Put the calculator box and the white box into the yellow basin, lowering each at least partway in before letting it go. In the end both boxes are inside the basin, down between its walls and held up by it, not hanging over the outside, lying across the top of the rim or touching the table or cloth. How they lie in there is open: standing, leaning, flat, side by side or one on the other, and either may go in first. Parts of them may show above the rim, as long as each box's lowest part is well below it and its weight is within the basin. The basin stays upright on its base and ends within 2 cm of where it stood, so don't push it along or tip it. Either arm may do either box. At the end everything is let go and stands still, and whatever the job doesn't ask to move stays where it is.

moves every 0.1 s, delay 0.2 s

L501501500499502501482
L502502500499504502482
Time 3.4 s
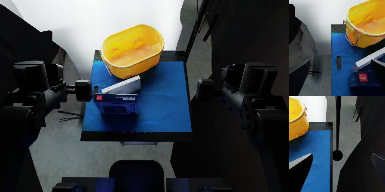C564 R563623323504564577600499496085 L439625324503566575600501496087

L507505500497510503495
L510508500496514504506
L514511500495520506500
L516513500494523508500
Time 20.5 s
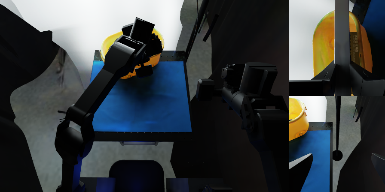C564 R563623323504564577600499496085 L498633366512568572528567432011

hold
L499502502
L498504504
L494511510499500498490
L492519515497500498490
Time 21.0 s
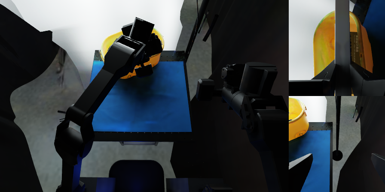C564 R563623323504564577600499496085 L498633367512568572529568432011

L488525520497500497490
L487527522497500497490
L487526522497501498490
L489523520497501498490
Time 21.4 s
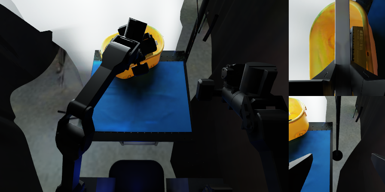C564 R563623323504564577600499496085 L493642374514570570532564430011

L492520517497500498490
L493517514498500498490
L494512511499500498490
L496511509
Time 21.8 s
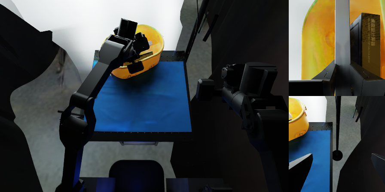C564 R563623323504564577600499496085 L489650381516572567533561428011

L496507506499501499490
L498505504
L500504502499500500524
L500501501499500500524
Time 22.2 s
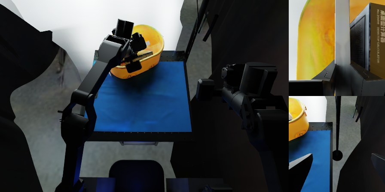C564 R563623323504564577600499496085 L487654384518573566534559427011

L501500500500500500520
L501502499
L499504499
L500504499
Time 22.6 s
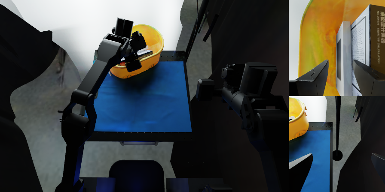C564 R563623323504564577600499496085 L487653384518572567534559427032

L500503500
hold
hold
hold
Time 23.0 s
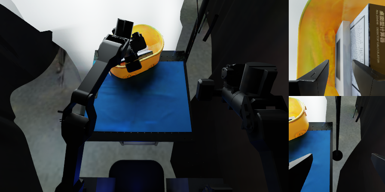C564 R563623323504564577600499496085 L487653384518572567534559427033

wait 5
L499496498
L500495494
L497488488
L496484483
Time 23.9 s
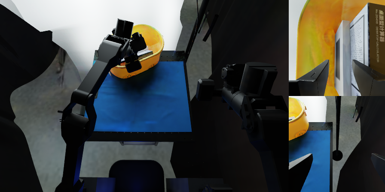C564 R563623323504564577600499496085 L487652383518573567534559427033

L494475478
L494469475
L494467476
L495469478
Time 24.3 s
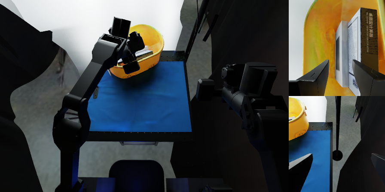C564 R563623323504564577600499496085 L485645377518572567534559427033

L495475483
L496479486
L498486491
L499491494
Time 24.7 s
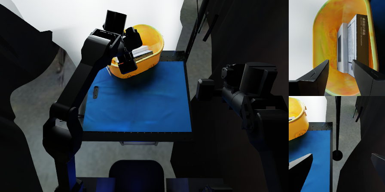C564 R563623323504564577600499496085 L483633369518572567534559427033

L499497498
hold
hold
hold
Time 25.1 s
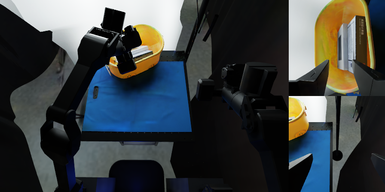C564 R563623323504564577600499496085 L483630367518572567534559427033

hold
hold
hold
hold
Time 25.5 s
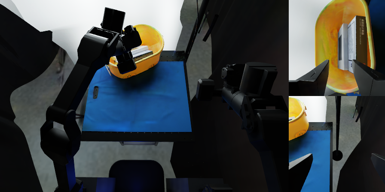C564 R563623323504564577600499496085 L483630367518572567534559427033

hold
hold
hold
hold
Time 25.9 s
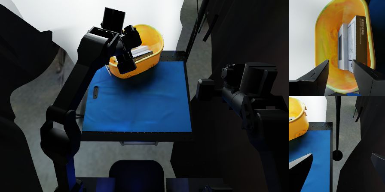C564 R563623323504564577600499496085 L483630367518572567534559427033

hold
hold
hold
hold
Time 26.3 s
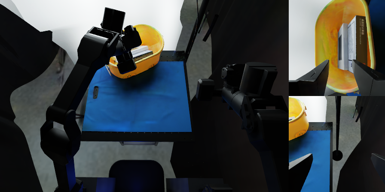C564 R563623323504564577600499496085 L483630367518572567534559427033

done
